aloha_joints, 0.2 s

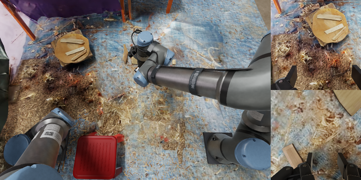R joints -37 -125 -96 -50 92 6, 477 -39 51, -3 -1 -100, 73 -68 -2, 44. L joints -44 -54 -111 -85 72 40, 370 542 472, 45 1 -89, 4 -100 1, 87. Camera 73 0 821, 33 1 -95, 2 -100 -1
[-0.768, -0.946, -1.934, -1.486, 1.248, 0.696, 1.00, -0.638, -2.181, -1.680, -0.872, 1.597, 0.102, 0.50]

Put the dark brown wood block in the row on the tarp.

[-0.768, -0.946, -1.934, -1.486, 1.248, 0.696, 1.00, -0.543, -2.129, -1.785, -0.802, 1.578, -0.090, 0.50]
